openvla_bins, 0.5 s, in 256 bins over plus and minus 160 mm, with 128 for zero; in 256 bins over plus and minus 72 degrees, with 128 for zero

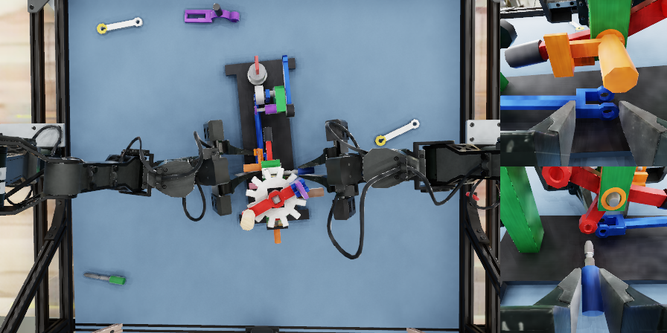R 113 9 651, -84 7 54, -10 -99 -2, 13. L 5 -7 666, 94 -12 32, 10 99 11, 35. Camera 697, -3 2 -100

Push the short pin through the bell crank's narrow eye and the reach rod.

128 128 128 128 128 128 0 135 128 128 128 128 128 0
